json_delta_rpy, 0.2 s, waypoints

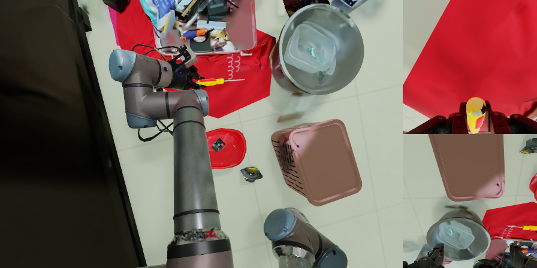R 371 -283 413, 49 -4 -87, 3 100 -3, 87. L 683 68 38, -6 -72 -70, 100 -8 -1, 26. Camera 521 153 654, -6 -7 -100, -20 -98 8

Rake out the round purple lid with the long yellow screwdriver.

{"left": {"position": {"x": -10.0, "y": 8.4, "z": 74.3}, "rotation": {"roll": -1.1, "pitch": -0.3, "yaw": 8.1}, "grip": 0.00}}
